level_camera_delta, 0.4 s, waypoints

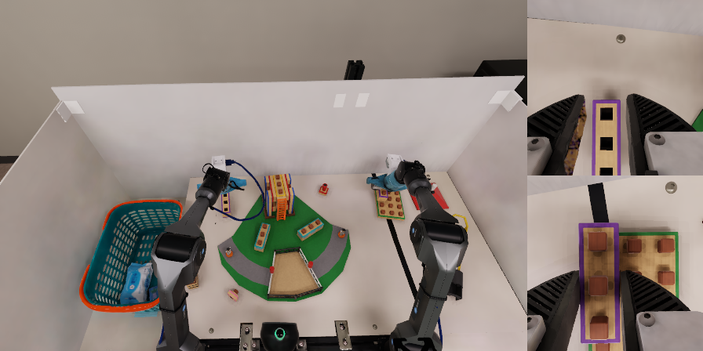R 446 856 620, 6 91 41, 99 0 -14, 31. L -158 821 600, -6 86 50, 99 0 12, 33. Camera 905, -1 78 63, 100 1 0

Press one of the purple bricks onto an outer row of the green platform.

R496533487487500500469 L500500500500500500501
